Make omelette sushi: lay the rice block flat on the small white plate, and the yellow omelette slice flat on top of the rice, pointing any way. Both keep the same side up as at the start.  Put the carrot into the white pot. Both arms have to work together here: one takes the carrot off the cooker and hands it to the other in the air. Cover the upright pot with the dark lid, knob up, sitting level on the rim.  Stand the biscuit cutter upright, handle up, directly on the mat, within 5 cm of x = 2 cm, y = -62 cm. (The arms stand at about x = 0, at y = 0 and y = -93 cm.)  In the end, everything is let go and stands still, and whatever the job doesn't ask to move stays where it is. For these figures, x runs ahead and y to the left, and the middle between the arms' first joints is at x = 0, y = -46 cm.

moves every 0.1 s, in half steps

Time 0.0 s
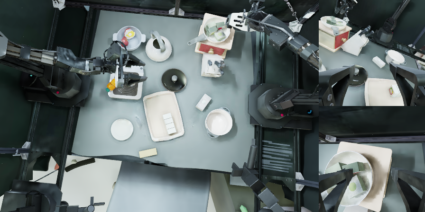C579 R578722382482583553403477503062 L487712325597525502489532594062

L518510496499502506492
L533518491497502512492
L564530481489502527495
L588538475478502540500
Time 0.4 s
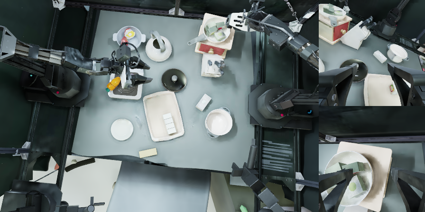C579 R578722382482583553403477503062 L494718323592538500485536592055

L605546469475498551500
L611546468478496555500
L613546468482488554500
L615548464485484554500
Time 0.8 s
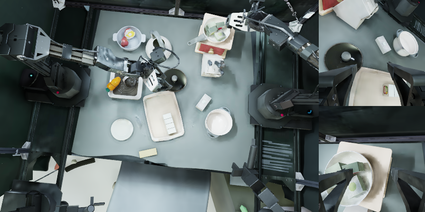C579 R578722382482583553403477503062 L512731318573569497464542583055

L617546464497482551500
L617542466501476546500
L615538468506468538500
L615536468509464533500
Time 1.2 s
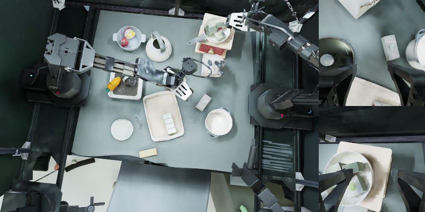C579 R578722382482583553403477503062 L531744313547588507438527573055

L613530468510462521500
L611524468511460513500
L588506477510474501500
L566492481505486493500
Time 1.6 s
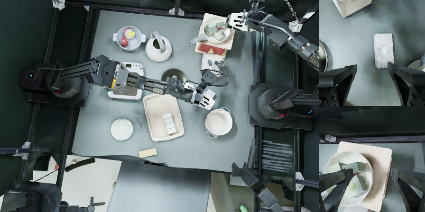C579 R578722382482583553403477503062 L546755309533592520422515560055

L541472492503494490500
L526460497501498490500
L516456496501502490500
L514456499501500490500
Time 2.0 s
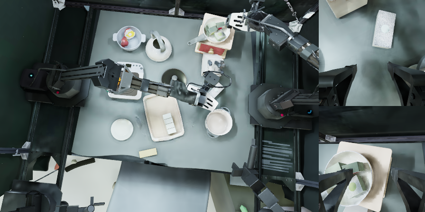C579 R578722382482583553403477503062 L550757308534592522420515558055

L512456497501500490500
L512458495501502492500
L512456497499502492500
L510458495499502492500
